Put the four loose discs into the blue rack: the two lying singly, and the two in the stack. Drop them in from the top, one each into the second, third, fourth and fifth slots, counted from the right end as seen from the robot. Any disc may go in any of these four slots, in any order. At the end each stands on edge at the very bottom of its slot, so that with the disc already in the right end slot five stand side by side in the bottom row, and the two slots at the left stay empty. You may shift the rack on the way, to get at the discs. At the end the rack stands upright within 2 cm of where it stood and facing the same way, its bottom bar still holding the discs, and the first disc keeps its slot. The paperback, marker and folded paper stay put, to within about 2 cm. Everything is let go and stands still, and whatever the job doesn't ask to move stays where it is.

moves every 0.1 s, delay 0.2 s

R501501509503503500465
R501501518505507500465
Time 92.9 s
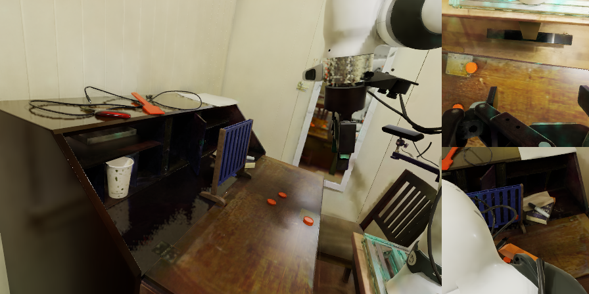C518 R574538372527596502470511405088e669452336

R502504532510513501467
R503506543514518501477
R503510548516521501486
R504512549517523502495
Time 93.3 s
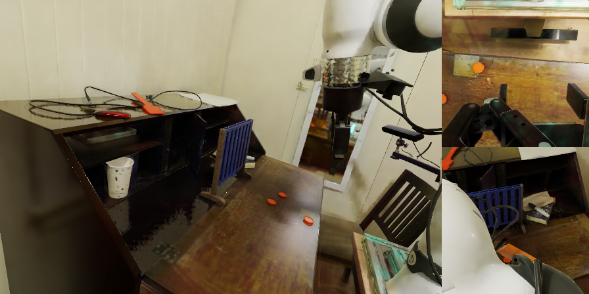C518 R574539378526596506461516409058e667451335

R503515548518523502500
R503516548519523503500
R503518547519523503500
R504519546518523504500
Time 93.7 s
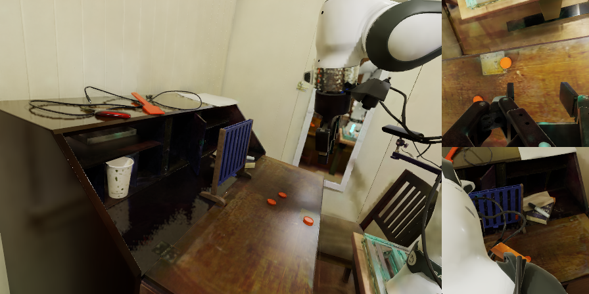C518 R575543393526595516441529424053e663450332

R504521545518522505500
R504522545518522505500
R504523544518522506500
R504524543518522507500
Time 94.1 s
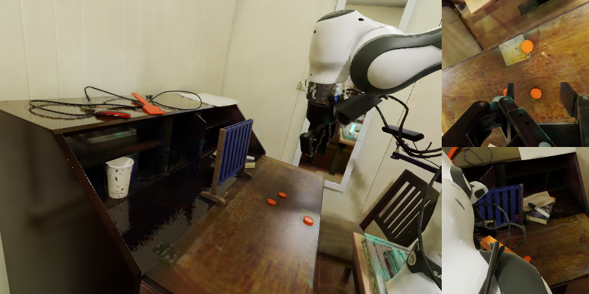C518 R576550408526592528423537449053e656449331

R503525542518522507500
R503526542518521508500
R503528541518521509500
R502529540517521509500
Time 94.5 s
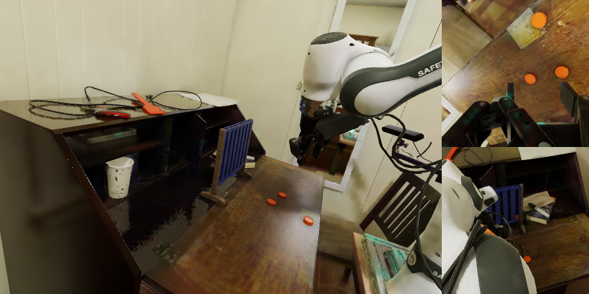C518 R577556419526589538412538471053e649447332

R502531539517520510500
R501532538516520511500
R501534537516519512500
R501535536516519513500
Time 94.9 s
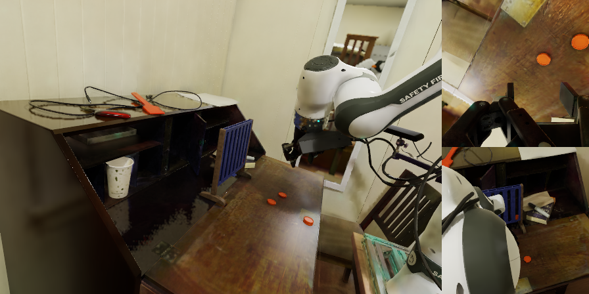C518 R579565432526584548405531497053e639446337

R500537534516519514500
R498537534515519515500
R495539533515518516500
R493540533515518516500
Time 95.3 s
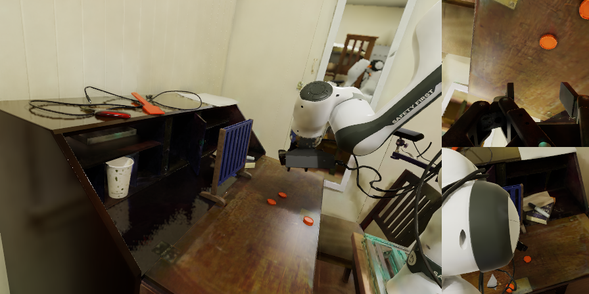C518 R581575441526577558403517519053e630445348

R491531524510512512500
R492530521507510509500
R493526520506508507500
R494524519507506506500
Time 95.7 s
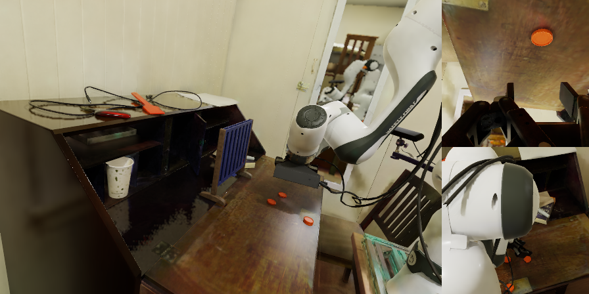C518 R581585448524574563406502534053e624446363

R495518515505504504500
R496517512503503502500
R497515511
R498513511
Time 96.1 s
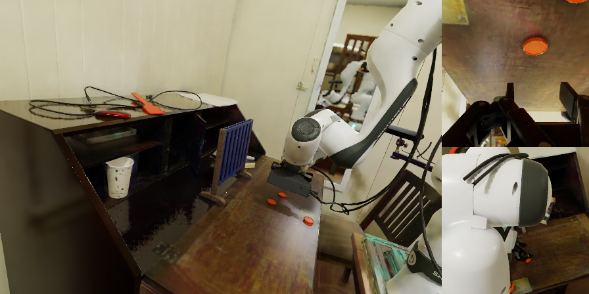C518 R580592451524572565408495538053e621449373

R499512510
R500511509
R500511509
R500510509
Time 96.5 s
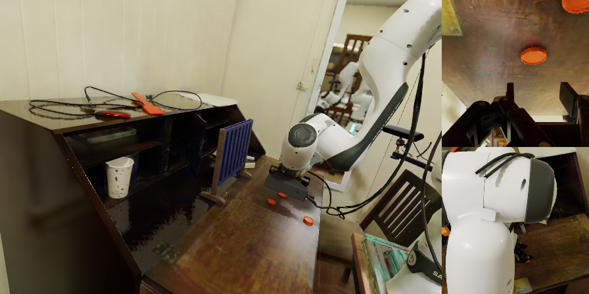C518 R580595451524572565408495539053e620451377

R500510509
R500507509
R500504508
R500501508
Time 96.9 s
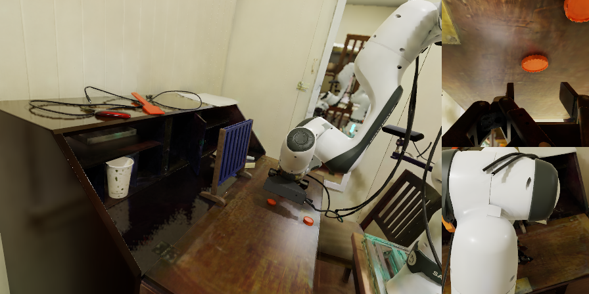C518 R580598452524572565408495539053e619452380

R500499508
R500499506
R500500503
hold
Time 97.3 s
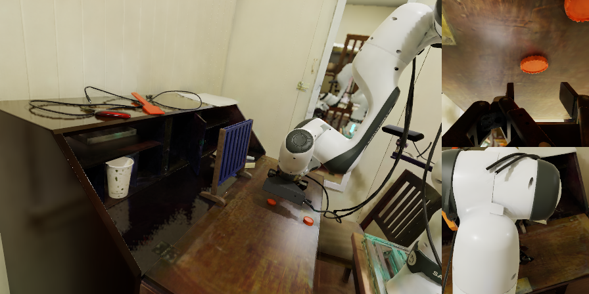C518 R580599454524572566408495539053e619453382

hold
hold
hold
hold
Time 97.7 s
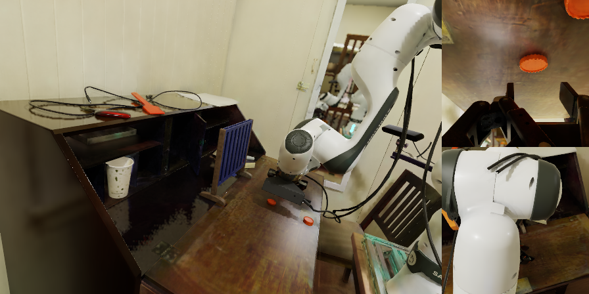C518 R580599454524571566408495539053e619453383

R499504499
R500507498
R500510497
R499511497
R499511497
R498511497
R498511497
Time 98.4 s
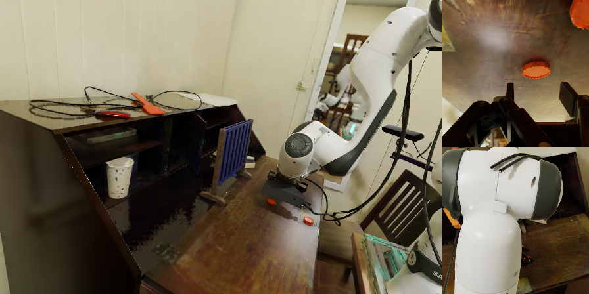C518 R580602453524571566408495539053e618454384

R498508498
R499505499
R499502500
hold
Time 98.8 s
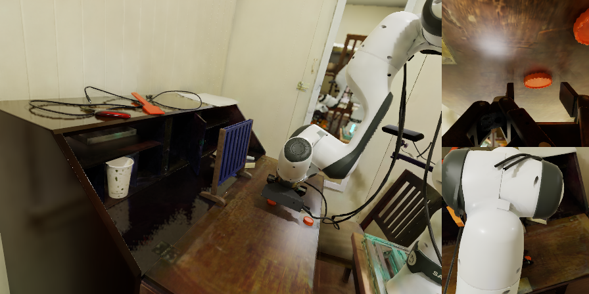C518 R580604452524571566408495539053e617455386

hold
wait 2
R499500499500500500460
R500500500500500500460
R500500500500500500460
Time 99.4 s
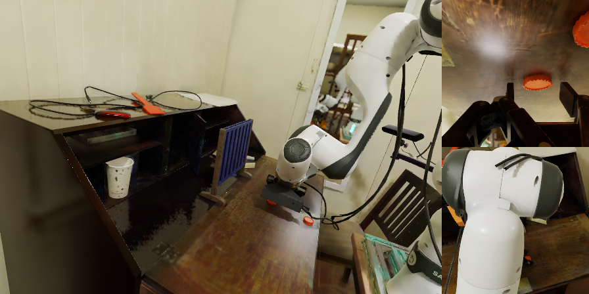C518 R580604453524571566408495539051e617456387

R500500500500500500460
R500500500500500500468
R500500500500500500470
R500500500500500500470
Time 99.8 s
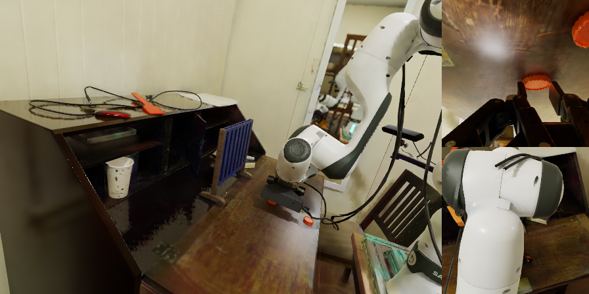C518 R580604453524571566408495539030e617456387

R500500500500500500470
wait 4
R500493500
R500487500
R499476500500502504490
R498465500499504507490
R497458498498507514490
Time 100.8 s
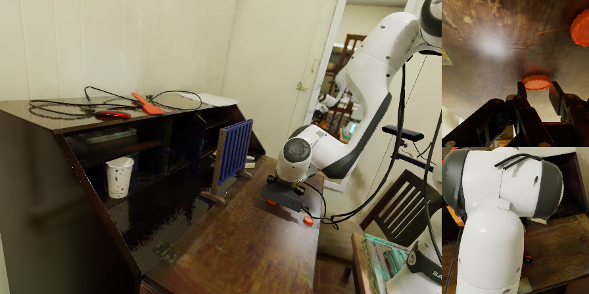C518 R579603453524571566408494539030e618455385

R499454497498509518490
R501454497497511521490
R502455496497513523490
R501457495496515523490
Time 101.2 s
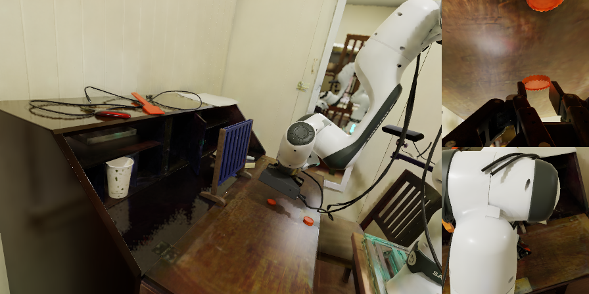C518 R575593455517575564414480546030e621451377

R499458495496515523490
R497459495496515523490
R495459496495515523490
R495460497494515522490
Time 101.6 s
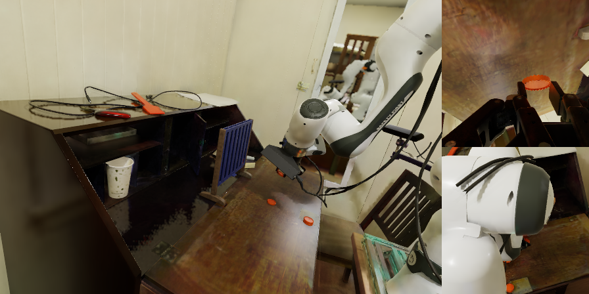C518 R573581456508580559429463560030e626447366

R494460498494514522490
R492461498494514521490
R490462498494514521490
R488463498493514520490
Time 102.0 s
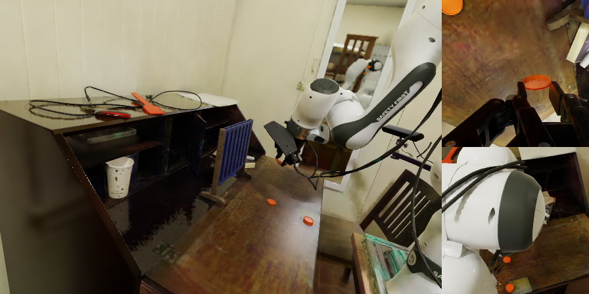C518 R569571457498585553451453573030e630445358

R486463498493514520490
R486464499492514520490
R485464500492515520490
R485465502491515519490
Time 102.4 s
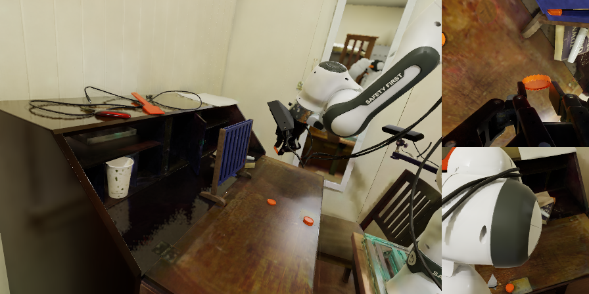C518 R564560457487588546477452585030e634444353

R483465504490515518490
R482465505489515517490
R480465506488515517490
R478466507487515517490
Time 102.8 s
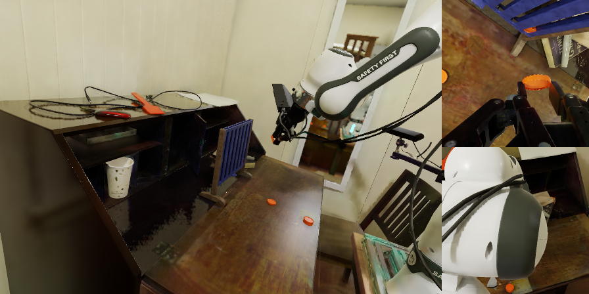C518 R559552458478588541498458591030e637444351

R477466507486515517490
R476468508486515516490
R474470510485516516490
R471473511484517516490
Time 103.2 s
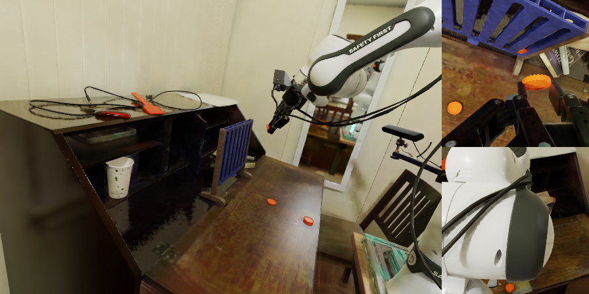C518 R552543460469589534520471594030e638444352

R468476513483517516490
R476484511487512511490
R476489513490509508490
R477493512492508507490
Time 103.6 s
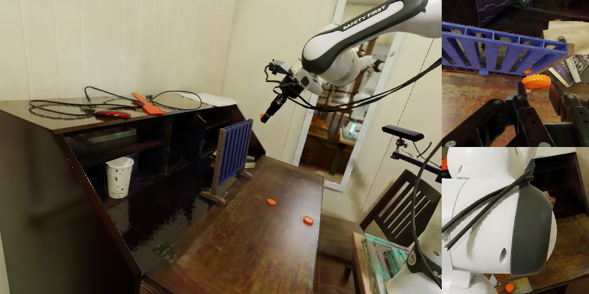C518 R545536462460588526537489592030e637444355

R477493512493507506490
R482494510495505505490
R485496509496503503490
R488498508497502503490
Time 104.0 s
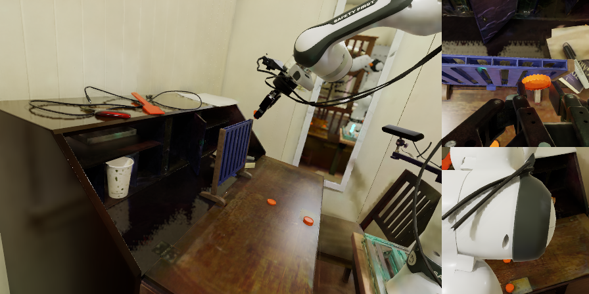C518 R539536464458588524542496590030e633445358

R488500507498502503490
R489500507498502502490
R489500508499502502490
R489499508499502502490
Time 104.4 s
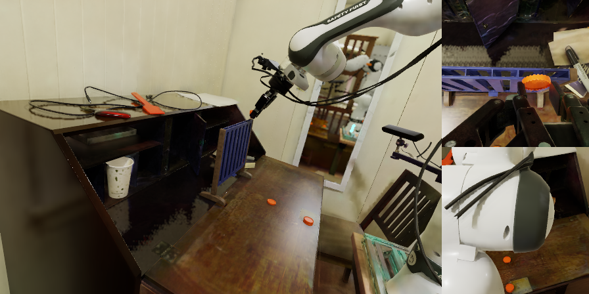C518 R536537465458588523543497590030e631445361

R489499508499502503490
R492497507499502503490
R494496507500502503490
R495495506500501503490
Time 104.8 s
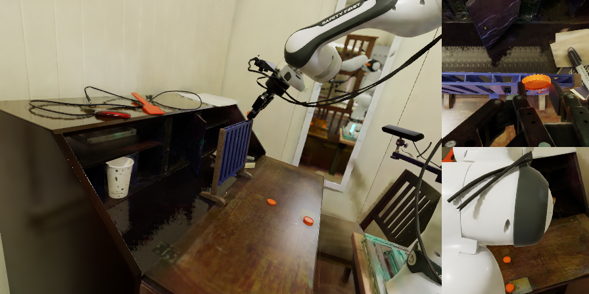C518 R534538466458588522543498590030e629446362

R496494506500501503490
R496494505500501503490
R496494505
R497495505
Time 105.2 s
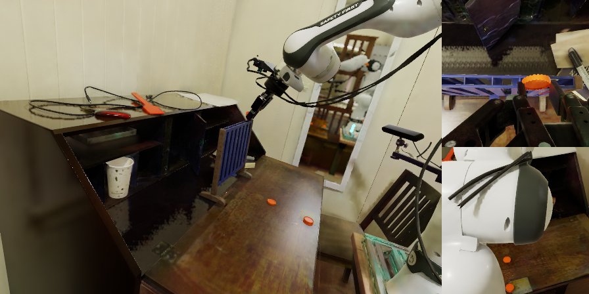C518 R534538466458588522544499590030e629446363

R499497504
R500499503
R501500502
R502501501
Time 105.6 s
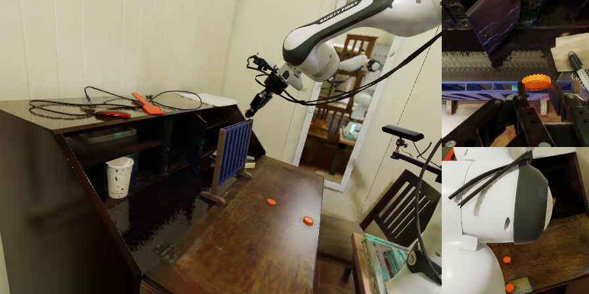C518 R533537467456587522544500590030e628446363

R502500501
hold
hold
hold
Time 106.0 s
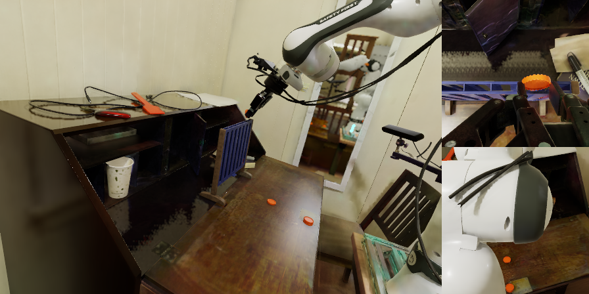C518 R533537468456587522544499590030e628446363

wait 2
R500501497
R500503494500501500490
R500504495
R501506495
R502507496
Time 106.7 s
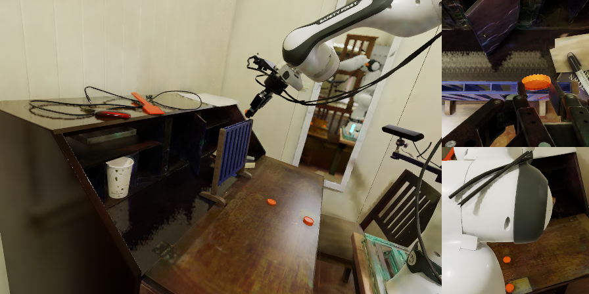C518 R532537467456587522544499590030e628446363

R503508497
R503508497
R502508497
R502508497
